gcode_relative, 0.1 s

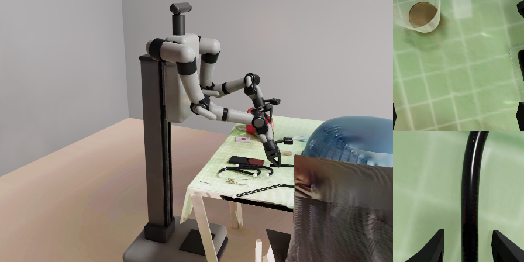R 530 28 16, 43 12 -90, 26 -97 0, 34. L 434 179 168, 40 -10 -91, -24 -97 0, 89. Base. Camera 742 -1722 813, -32 88 -34, 94 34 0

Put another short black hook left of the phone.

T1 G91 G1 X0.5 Y1.2 Z0.9 A0.2 B-0.1 C-0.1 S35.6
